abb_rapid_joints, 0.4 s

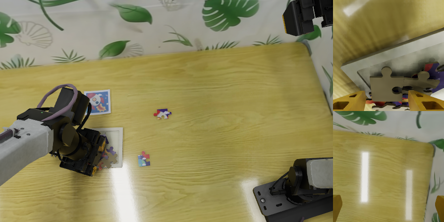R joints -14 78 97 -83 -6 -11, 279 -361 312, 45 0 -89, -2 -100 -1, 94. L joints -30 96 48 -40 12 -87, 217 147 21, -5 -19 -98, 84 -54 6, 42. Camera -14 23 753, 38 -11 -92, -28 -96 0
T_ROB_R: MoveAbsJ [-13.7,77.9,96.9,-83.1,-5.6,-10.9], vmax, fine, tool0;
T_ROB_R: g_MoveTo 94.0;
T_ROB_L: MoveAbsJ [-30.4,95.5,48.4,-40.0,11.5,-87.4], vmax, fine, tool0;
T_ROB_L: g_MoveTo 42.0;

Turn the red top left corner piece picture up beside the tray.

T_ROB_L: MoveAbsJ [-30.2,95.8,48.7,-40.1,11.7,-86.6], vmax, fine, tool0;
T_ROB_L: g_MoveTo 34.3;
